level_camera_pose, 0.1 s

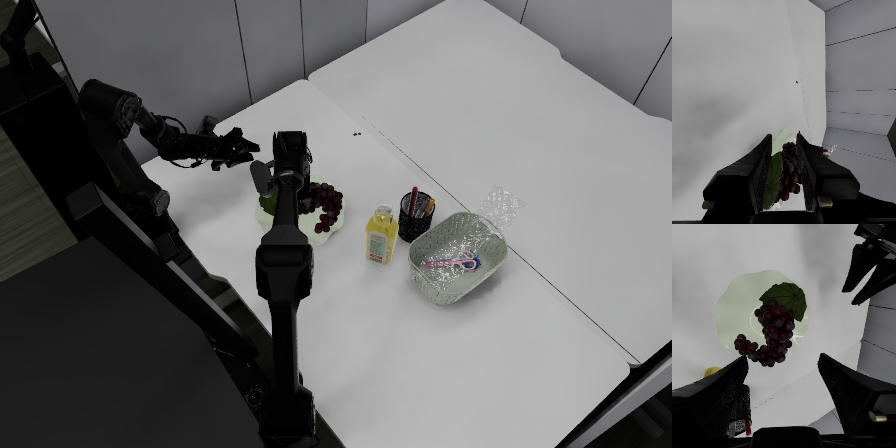R -89 1077 858, -1 93 35, -32 -34 88, 90. L -215 1139 996, 78 52 34, 52 -85 9, 30. Camera 1259, 0 83 56, 100 0 0
R478769464499593535468466588090 L446785499578552534552415509030

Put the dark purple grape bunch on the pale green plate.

R478769464500593536469465588091 L446785499578552534552415510030
